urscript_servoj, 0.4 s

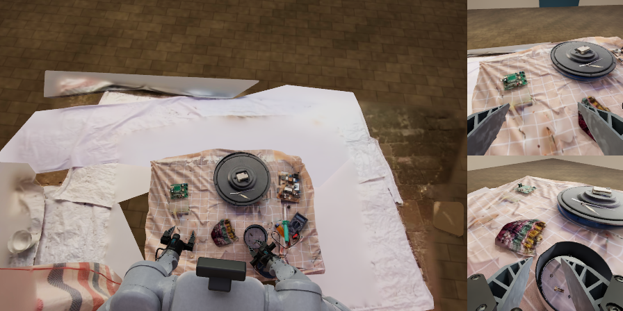R joints -99 -52 36 -68 22 -23 2, 247 -114 103, 60 58 -55, 70 -71 2, 33. L joints 133 -52 -69 -107 -27 -4 21, 254 203 211, 80 -11 -58, -13 -99 0, 83. Camera 15 -16 1557, 43 2 -90, 9 -100 2
servoj([-1.7302, -0.9107, 0.6286, -1.1856, 0.3763, -0.4063, 0.0294]) # right
rq_move(153) # right
servoj([2.3204, -0.9151, -1.1956, -1.8654, -0.4763, -0.0680, 0.3732]) # left
rq_move(0) # left

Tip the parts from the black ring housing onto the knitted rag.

servoj([-1.6160, -1.0054, 0.5805, -0.9894, 0.3276, -0.4760, 0.1447]) # right
rq_move(156) # right
